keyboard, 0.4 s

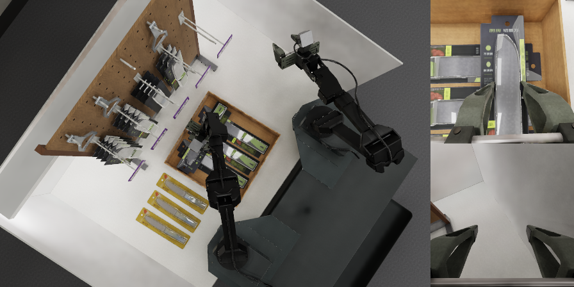R 249 1164 421, -41 56 72, 89 9 44, 68. L -64 1388 66, -28 86 -43, -85 -2 52, 38. Camera 1436, 0 100 5, 100 0 0

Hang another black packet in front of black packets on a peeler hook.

L> r38 w1 x38
